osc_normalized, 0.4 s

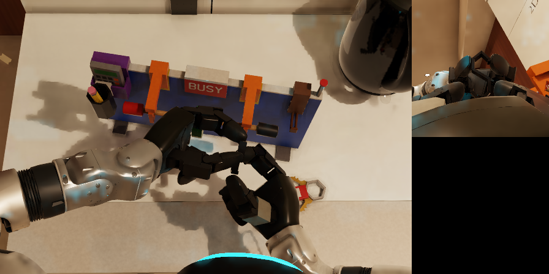R 269 -3 201, 28 63 73, 95 -7 -30, 34, tips -30 62 127, -28 104 123, -56 44 54. L 281 -2 237, -10 -99 -7, 93 -7 -35, 21, tips 6 72 130, 3 100 133, 43 41 59. Camera 16 30 871, 40 2 -92, 10 -100 2

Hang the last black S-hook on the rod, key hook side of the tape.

[0.002, -0.003, 0.002, 0.008, 0.005, 0.008, 0.77, 0.005, 0.045, -0.008, 0.011, -0.036, -0.008, 0.000, 0.000, 0.000, -0.002, 0.002, 0.002, -0.001, -0.006, -0.008, 0.90, 0.000, 0.000, 0.000, 0.000, 0.000, 0.000, 0.000, 0.000, 0.000]
